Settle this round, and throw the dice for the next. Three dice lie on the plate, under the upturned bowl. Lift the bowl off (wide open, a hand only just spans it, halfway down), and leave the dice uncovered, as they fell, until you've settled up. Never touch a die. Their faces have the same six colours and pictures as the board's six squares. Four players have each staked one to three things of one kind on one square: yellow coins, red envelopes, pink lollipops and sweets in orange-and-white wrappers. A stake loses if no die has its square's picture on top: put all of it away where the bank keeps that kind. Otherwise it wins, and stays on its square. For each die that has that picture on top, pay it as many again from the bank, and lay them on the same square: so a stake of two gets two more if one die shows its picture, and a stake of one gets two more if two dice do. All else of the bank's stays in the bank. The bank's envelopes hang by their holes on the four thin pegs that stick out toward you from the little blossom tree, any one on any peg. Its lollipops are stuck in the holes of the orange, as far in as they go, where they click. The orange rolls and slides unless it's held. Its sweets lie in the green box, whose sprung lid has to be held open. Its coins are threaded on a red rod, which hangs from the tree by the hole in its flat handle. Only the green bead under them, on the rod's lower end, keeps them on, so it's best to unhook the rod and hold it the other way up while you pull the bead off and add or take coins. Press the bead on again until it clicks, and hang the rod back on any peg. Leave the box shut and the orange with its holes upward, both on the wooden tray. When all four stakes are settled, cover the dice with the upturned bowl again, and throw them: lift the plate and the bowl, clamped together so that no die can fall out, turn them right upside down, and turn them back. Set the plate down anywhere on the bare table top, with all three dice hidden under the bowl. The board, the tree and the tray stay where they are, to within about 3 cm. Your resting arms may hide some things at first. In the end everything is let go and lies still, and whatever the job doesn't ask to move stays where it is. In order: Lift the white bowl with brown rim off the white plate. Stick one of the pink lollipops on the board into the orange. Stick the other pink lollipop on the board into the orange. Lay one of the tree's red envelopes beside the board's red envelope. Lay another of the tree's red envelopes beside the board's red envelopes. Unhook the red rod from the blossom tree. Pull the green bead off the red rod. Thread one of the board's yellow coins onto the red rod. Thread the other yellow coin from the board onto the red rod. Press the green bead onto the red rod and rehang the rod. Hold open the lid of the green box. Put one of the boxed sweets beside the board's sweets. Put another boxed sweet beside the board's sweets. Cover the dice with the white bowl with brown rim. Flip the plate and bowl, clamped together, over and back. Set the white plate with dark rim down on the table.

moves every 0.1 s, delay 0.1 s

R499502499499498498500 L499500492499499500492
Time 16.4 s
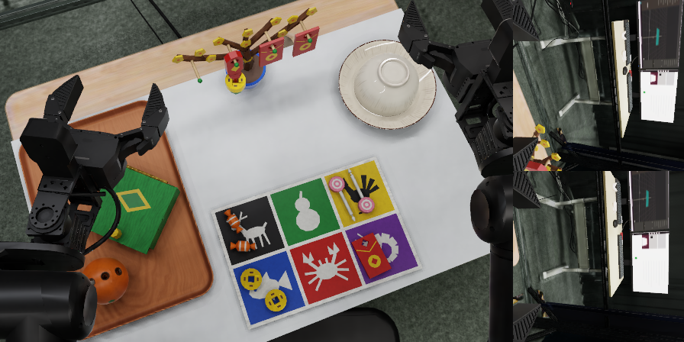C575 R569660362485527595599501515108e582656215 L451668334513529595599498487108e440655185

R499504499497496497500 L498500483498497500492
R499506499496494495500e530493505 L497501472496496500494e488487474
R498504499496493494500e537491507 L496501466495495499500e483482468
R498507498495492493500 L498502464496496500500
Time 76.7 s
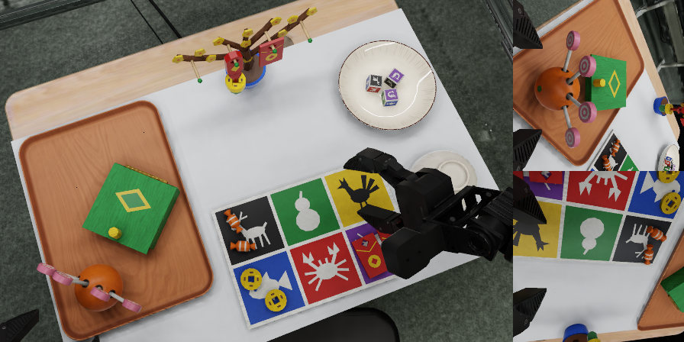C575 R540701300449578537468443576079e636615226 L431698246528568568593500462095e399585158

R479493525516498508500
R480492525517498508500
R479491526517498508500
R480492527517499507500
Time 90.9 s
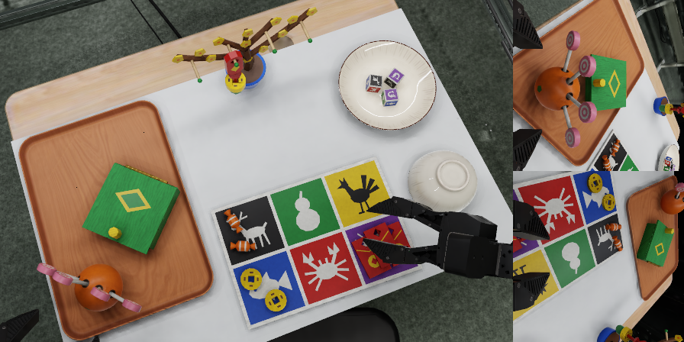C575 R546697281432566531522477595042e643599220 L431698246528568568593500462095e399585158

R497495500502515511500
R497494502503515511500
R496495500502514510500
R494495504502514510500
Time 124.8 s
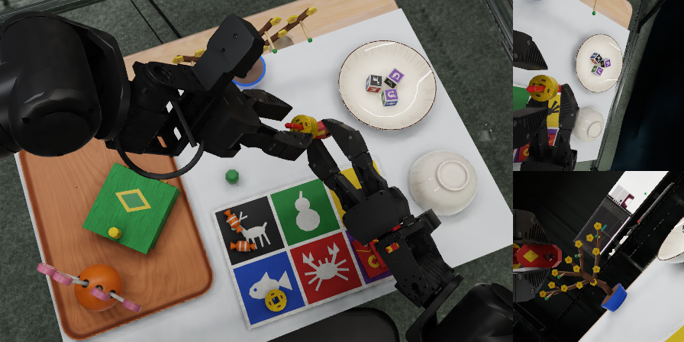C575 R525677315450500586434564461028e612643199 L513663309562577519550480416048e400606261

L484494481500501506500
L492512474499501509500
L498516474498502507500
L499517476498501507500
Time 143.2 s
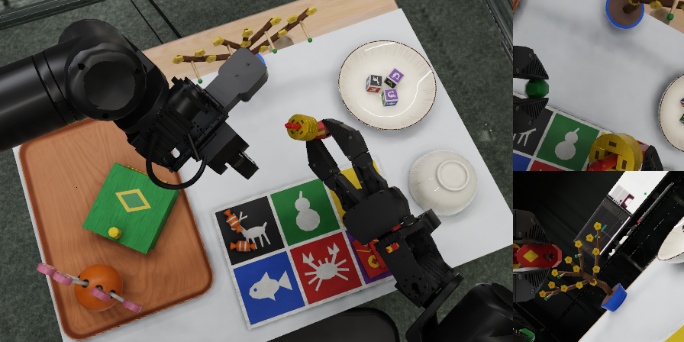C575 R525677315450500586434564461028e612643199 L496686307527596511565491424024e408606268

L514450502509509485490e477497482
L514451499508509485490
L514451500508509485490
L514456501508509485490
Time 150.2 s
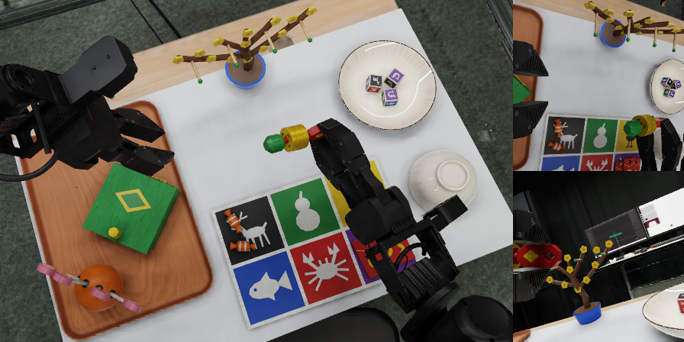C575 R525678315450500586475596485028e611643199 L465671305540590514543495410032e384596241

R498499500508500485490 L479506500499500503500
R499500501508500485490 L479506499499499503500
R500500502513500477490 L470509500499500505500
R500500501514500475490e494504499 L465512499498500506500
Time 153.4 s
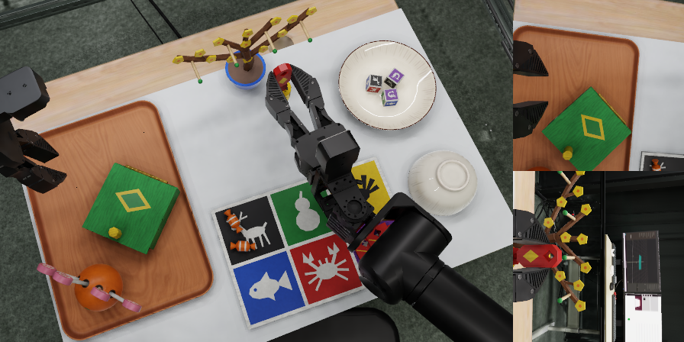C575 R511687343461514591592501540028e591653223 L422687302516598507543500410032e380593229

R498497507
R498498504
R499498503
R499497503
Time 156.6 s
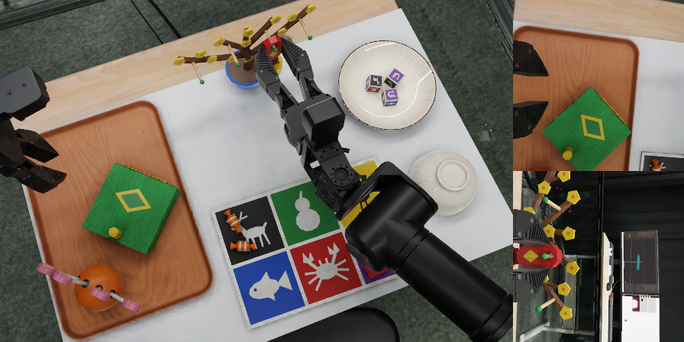C575 R507685354461513591592500539028e586653232 L422687303516598507543500410032e380593229

R499503501
R499503500
R499503499
R500503499
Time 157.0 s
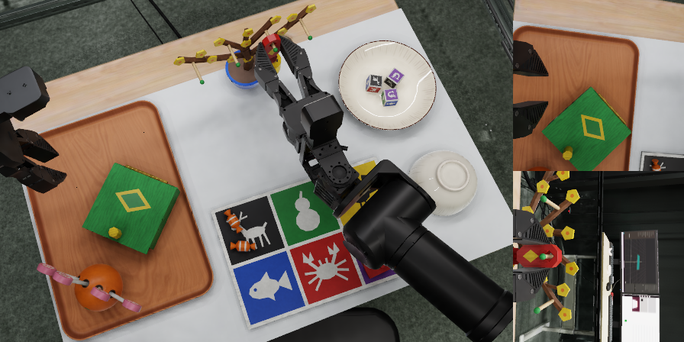C575 R507685354461513591592500540028e585653233 L422687303516598507543500410032e380593229

R500502499e503498504
R500502499
hold
hold
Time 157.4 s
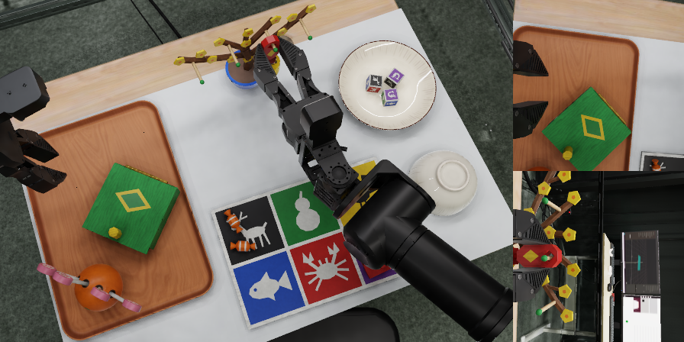C575 R506686354461514591592501540028e585653233 L422687303516598507543500410032e380593229

hold
hold
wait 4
R500500501500500500515
R500500501500500500515
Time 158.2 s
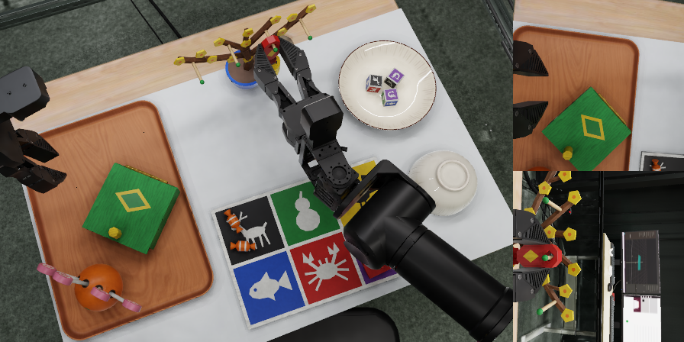C575 R506686354461514591592500540028e586653234 L422687303516598507543500410032e380593229

R500500500500500500513
R500501499500500500505
hold
hold
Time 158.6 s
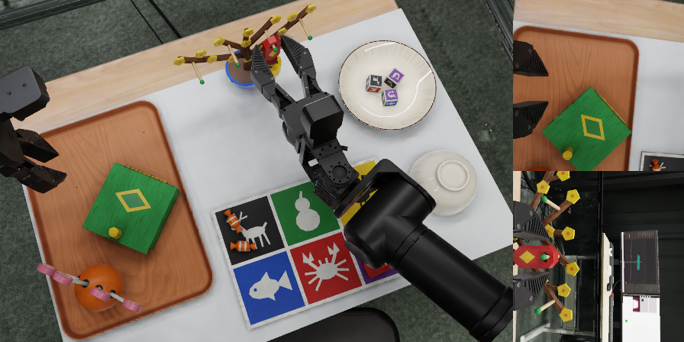C575 R507686354461514591592501540041e587653233 L422687303516598507543500410032e380593229

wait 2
R502501493
R505500486
R504500474499499499500
R502501466
R500501473500498499500
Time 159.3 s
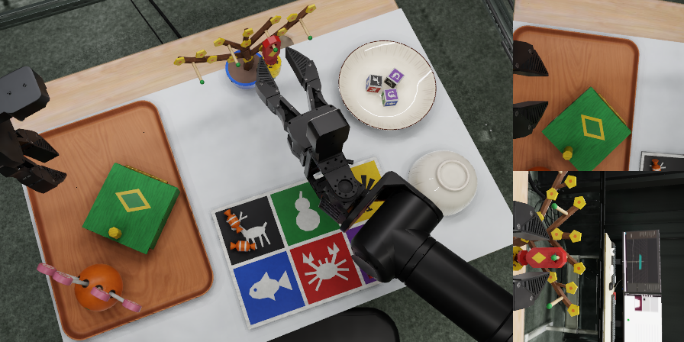C575 R509686346461515591592501540041e591652229 L422687303516598507543500410032e380593229

R492504474499495498460
R485503472498494498460
R482505470498494498469
R482505470498494498489
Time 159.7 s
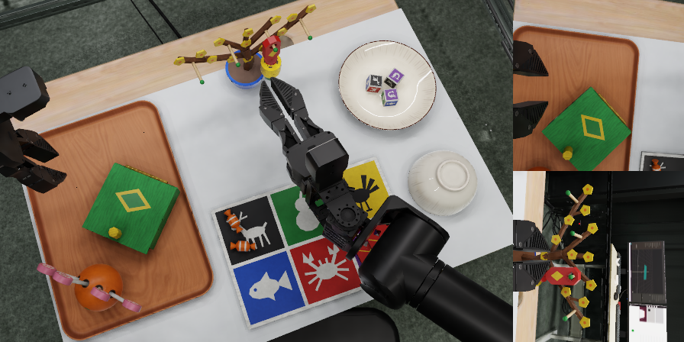C575 R504688334455518587589500546000e595652224 L422687303516598507543500410032e380593229

R481506470498493497500
R479506470498493497500
R479506470497493498500
R479505470497493498500
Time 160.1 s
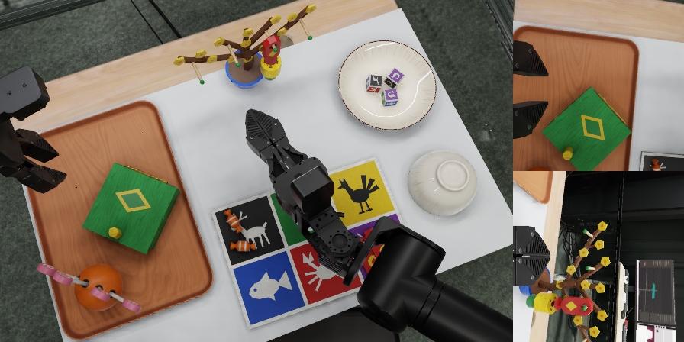C575 R497692322448524582584499554000e597652221 L422687303516598507543500410032e380593229

R479505471498493497500
R479505470498493497500e499501490
R479506469498493498500e498502489
R479506470497494498500
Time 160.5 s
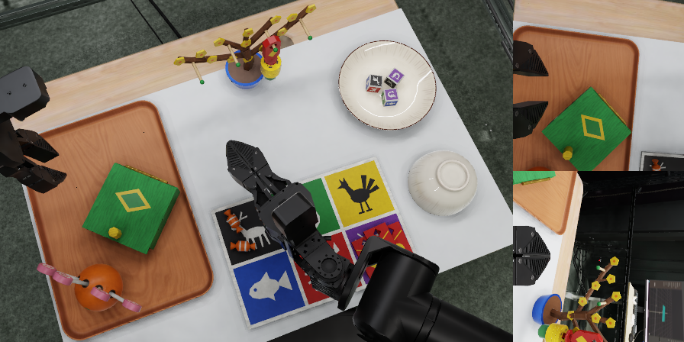C575 R489695310441529576579498562000e598652218 L422687303516598507543500410032e380593229

R478506471497493498500
R478503471498493498500
R479505470498493498500
R478504470498493498500
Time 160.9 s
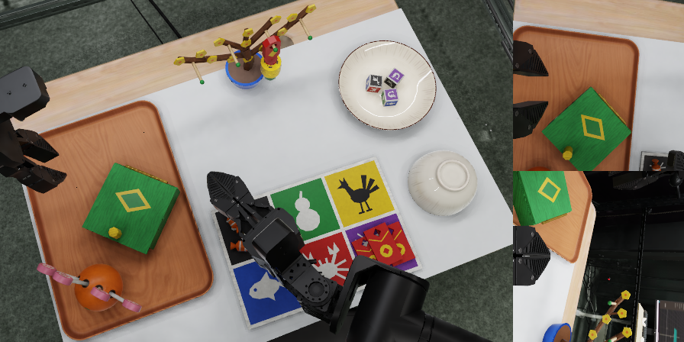C575 R481698298436535568572498569000e597652216 L422687303516598507543500410032e380593229

R478505470498493498500
R478504471498494498500
R479505470497494498500
R478504470497493498500
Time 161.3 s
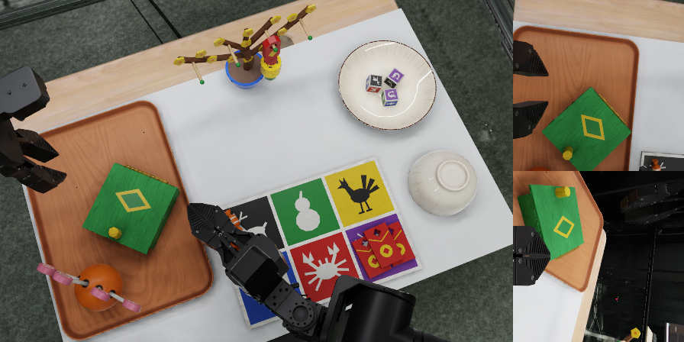C575 R473701285431540561566499575000e595653215 L422687303516598507543500410032e380593229

R479504471498493498500
R487500484500496499500
R488500487500496499500
R488502485499496499500
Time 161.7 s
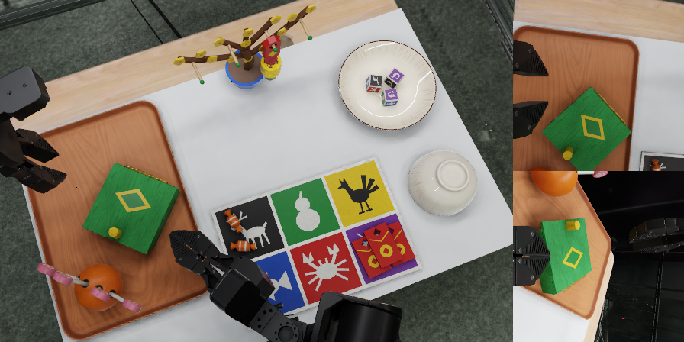C575 R467704276428544554560499580000e593654214 L422687303516598507543500410032e380593229

R487500484499496499500e493502494
R490500488499497499500e494502494
R491500490
R494500493500498500500
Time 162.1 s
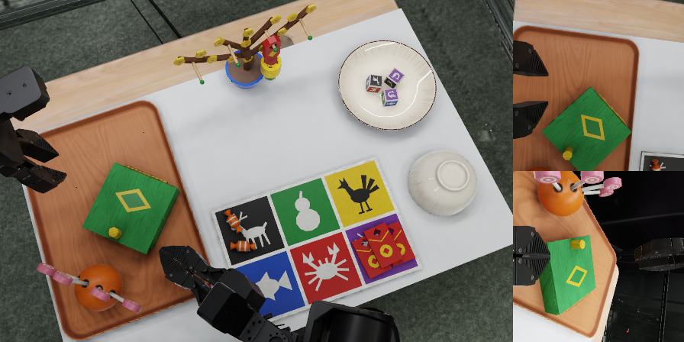C575 R463705271427545551557500582000e591654212 L422687303516598507543500410032e380593229

R495501493
R496501495500498499500
R496501495
R495499496
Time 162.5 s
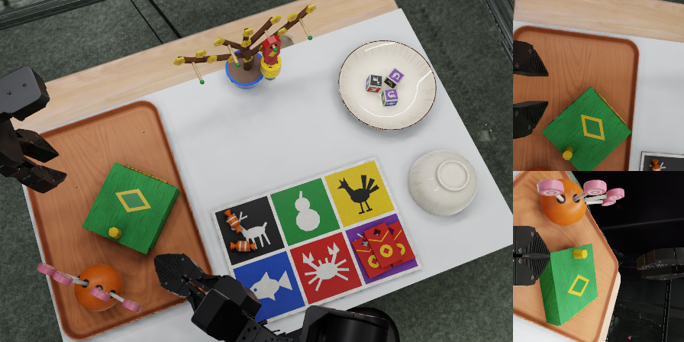C575 R462706267426547548555501584000e590654212 L422687303516598507543500410032e380593229

R495499496501499499500
R497500497
R499498500
R500497502
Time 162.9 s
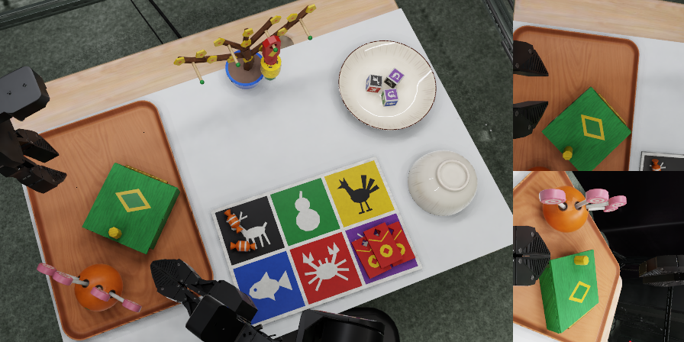C575 R461706266426547547554500584000e590655212 L422687303516598507543500410032e380593229

R500498502
R500498502
R500498502
R500498502
R500499501
R500499501
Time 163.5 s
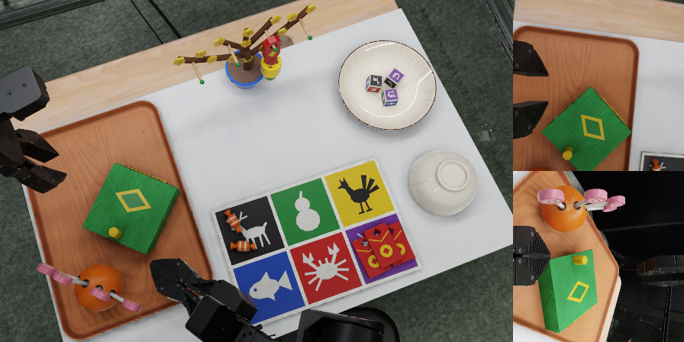C575 R461706266426547548554500584000e589655212 L422687303516598507543500410032e380593229

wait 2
R499505501
R497509502
R495517504
R493522505
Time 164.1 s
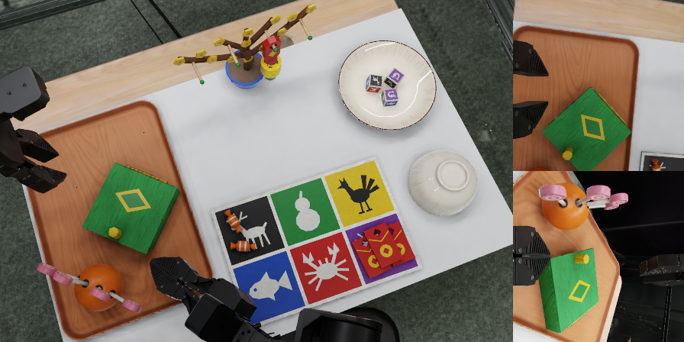C575 R460708267426547548554500584000e588655212 L422687303516598507543500410032e380593229

R493519505
R492512505
R490505505
R490502506
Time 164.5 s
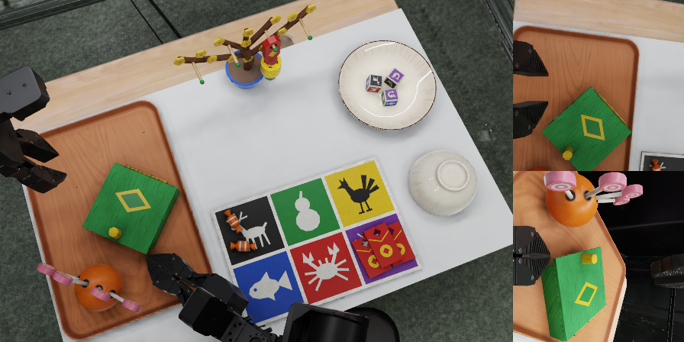C575 R456714269426547548554499584000e583656214 L422687303516598507543500410032e380593229

R492498505
R495496504
R498489505
R499482506
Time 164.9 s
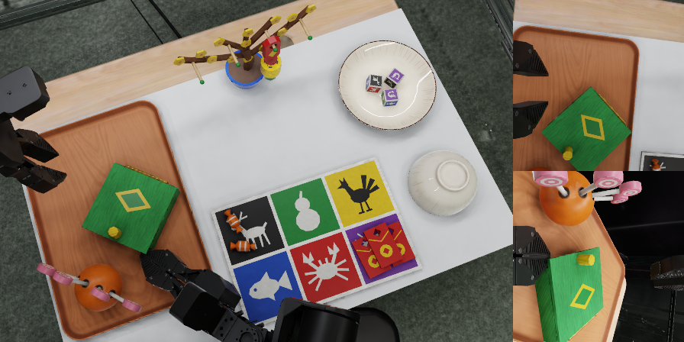C575 R454713271426547548554499584000e582656215 L422687303516598507543500410032e380593229

R501471512e509498512
R503464516499500501500e510497515
R505458525499499499500
R507457530497500498500
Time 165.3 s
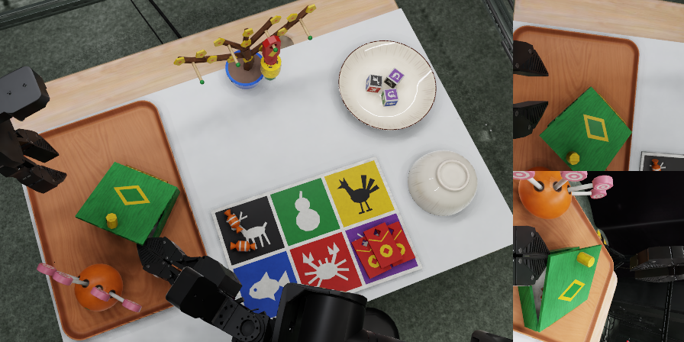C575 R456701276427550546553500585000e584655220 L422687303516598507543500410032e380593229

R511459538498501497500
R512464540498501497500
R511474537498500497500
R509483530498500498500
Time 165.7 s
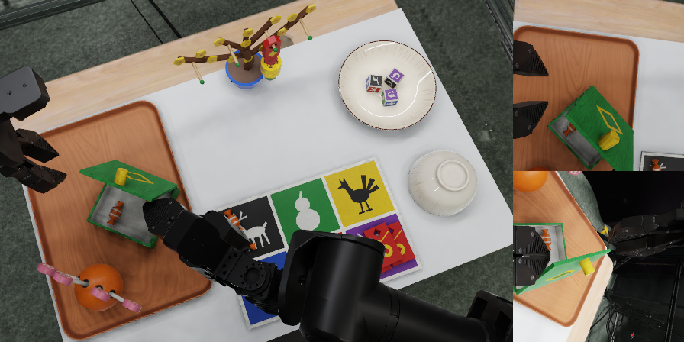C575 R461689290430557544553499585000e583654229 L422687303516598507543500410032e380593229

R507490523
R505492517499501499500
R505496513
R502497507499500500500e502496511
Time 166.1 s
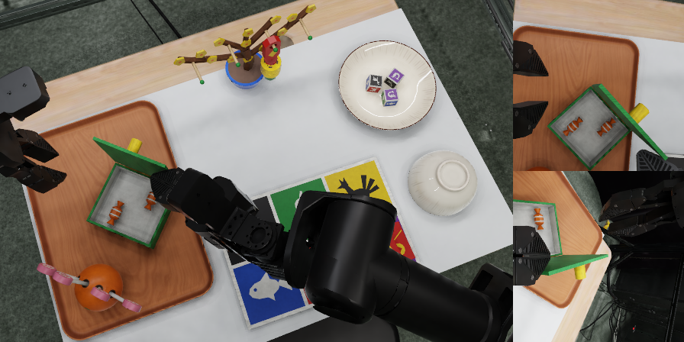C575 R463686298432558544554499584000e582653234 L422687303516598507543500410032e380593229

R502499506498499499500e503496512
R503501507
R503500507
R503501505498500499500
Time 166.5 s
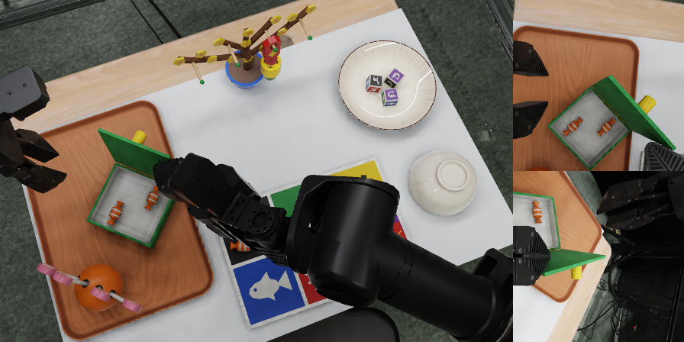C575 R464686301432560543553499585000e582652238 L422687303516598507543500410032e380593229

R503501506
R502499507
R501500503
Re502497507
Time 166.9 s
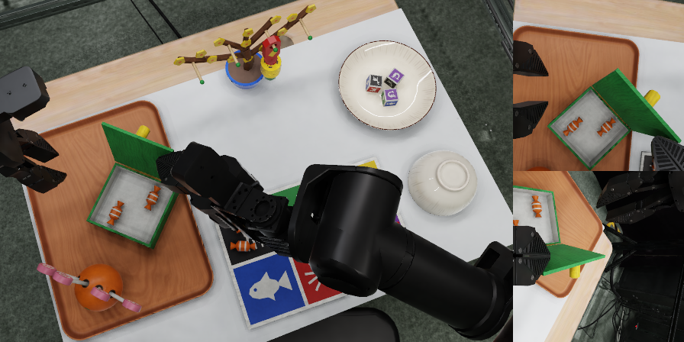C575 R465685303433561543554499584000e582651239 L422687303516598507543500410032e380593229

R500502498e502497506
R500502499
R499502498
R499502498
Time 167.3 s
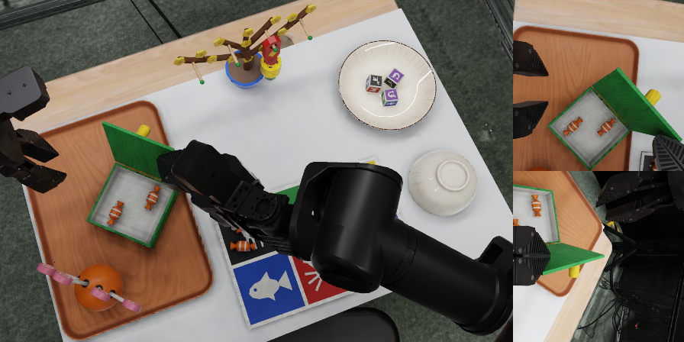C575 R466685304433561543554499584000e583651241 L422687303516598507543500410032e380593229

R499501498
hold
hold
hold
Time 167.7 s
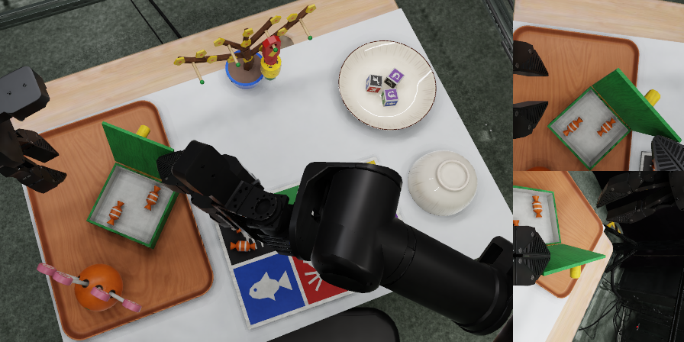C575 R465686303433561542553500585000e584650241 L422687303516598507543500410032e380594229

hold
R500500499500498500500 L502502499500497501495
R500500499500496500500 L505504497500494502495
R502501500500491499500 L512508493499490503500
R503502499500486499500 L515512490499486504500
R505501501501484499500 L517513488499485504500
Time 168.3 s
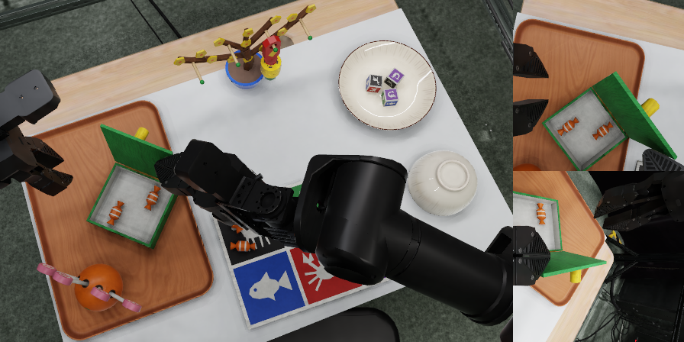C575 R465686301428561532542501591000e587647245 L426691300510599509557502418027e381595232

R505502501501484499500 L516513488498484504500
R506502503502484499500 L515513489498483505500
R506502502502484499500 L514513490499483505500
R506503503502485499500 L514514490499483504500
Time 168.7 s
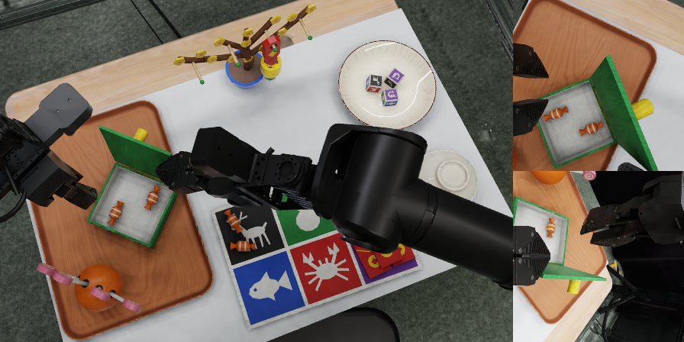C575 R466686300422561513518502598000e592641254 L433696295501600508575505434027e384600238

R504502503501487499500 L512514490498485504500
R504502504501492498500 L508511493498489503500
R503501504502496499500 L507509493499492502500
R502501502501497500500 L506508494499492502500
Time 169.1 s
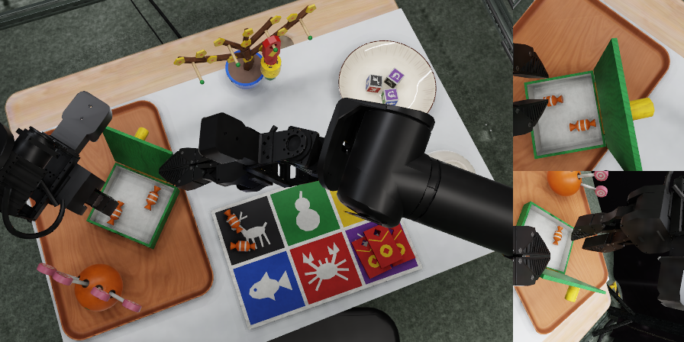C575 R466686300421561503505501600000e594637258 L437699293495600507586508449027e386605241

R503502501501497499500 L507508493499493502500
R503501502 L505507495499494502500
R502501501501498499500 L505506494499495501500
R502501501 L503504496
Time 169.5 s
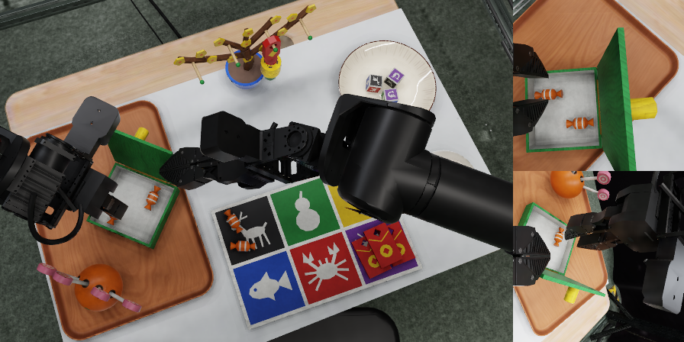C575 R466687299421561500501501600000e594636259 L439702291492600505590509458027e387607241

R502501502 L504504495499498501500
L505504496499496501500
L505504496499496501500
L501503497
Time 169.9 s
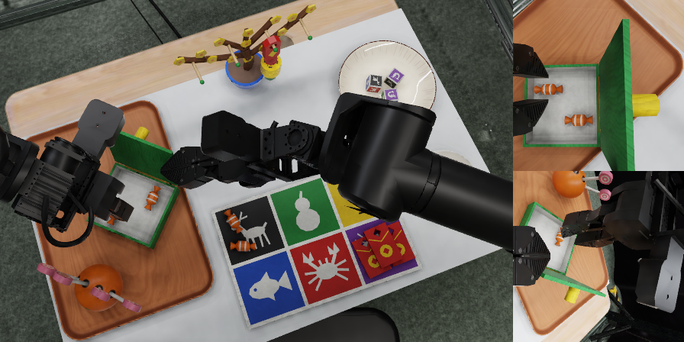C575 R467687300421562501501500600000e594636259 L440703290490599504592510462027e387607242

L501502498
hold
hold
L500505499
L500509500
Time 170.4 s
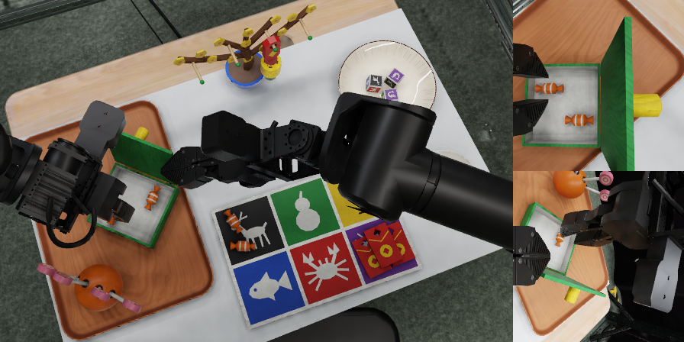C575 R467687300421562501501500600000e594636260 L441704289490599504592510462027e387608242

L499514500501499500500
L498516500
L498514497
L499509499
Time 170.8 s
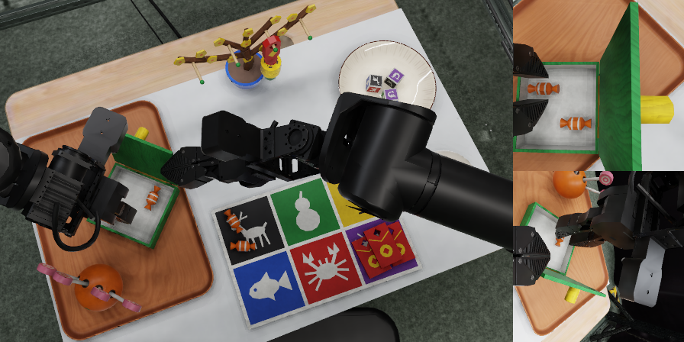C575 R467687300421562501501500600000e594636260 L440709290490599505592511463027e388610241

L500507499
L500507500
L499508500
L499508500
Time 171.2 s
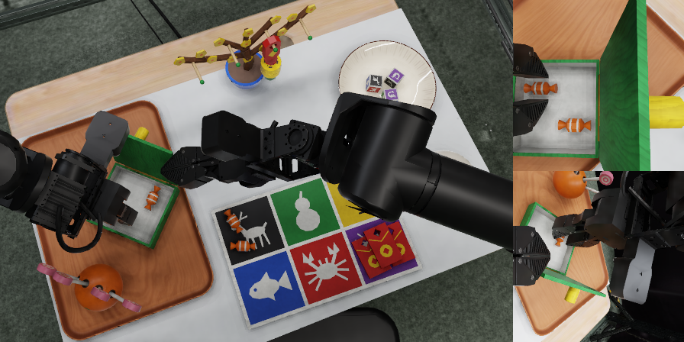C575 R467687300421562501501500600000e594636260 L440712290490599505592511463027e388611242

L499506499
L500505499
L500505500
L500503500
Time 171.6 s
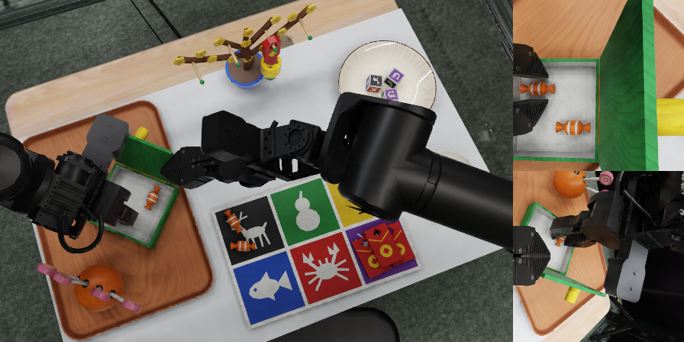C575 R467687300421562501501500600000e594636260 L440714290490599505592511463027e389611242

hold
L500501500500499501473
L500501500500499501473
L500501499500500500483
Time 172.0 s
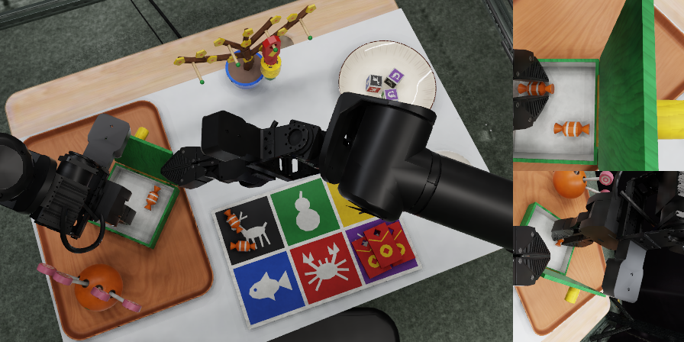C575 R467687300421562501501500600000e594636260 L439714290489599505592512463016e389612242

L500501499500500500485
L500500499500500500485
L500500499500500500485
hold
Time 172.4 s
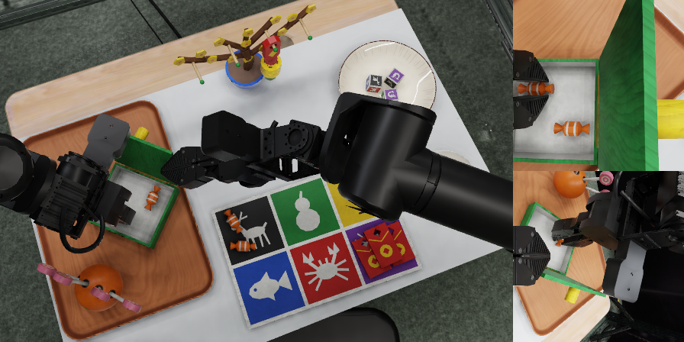C575 R467687300421562501501500600000e594636260 L439714290490599505592512463016e389611242

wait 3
L500492499
L500484499
L502474503501503501490
L505467503502505501490
L512476501503511501490
